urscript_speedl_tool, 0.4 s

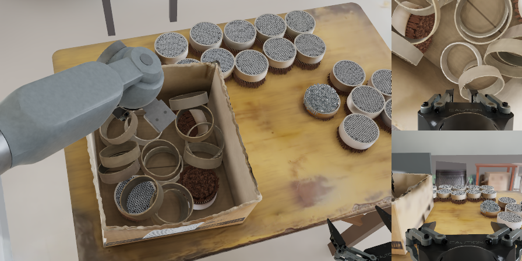R 335 707 254, -25 28 93, 96 -1 27, 101. L -108 777 519, -13 91 40, -68 21 -70, 27. Camera 870, 5 86 51, 100 -6 0

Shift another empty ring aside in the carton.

speedl(in_tool([0.000, 0.000, 0.000, 0.00, 0.00, 0.00]), a=5) # right
rq_move(0) # right
speedl(in_tool([0.040, 0.031, -0.138, -0.01, 0.20, -0.11]), a=5) # left
rq_move(185) # left
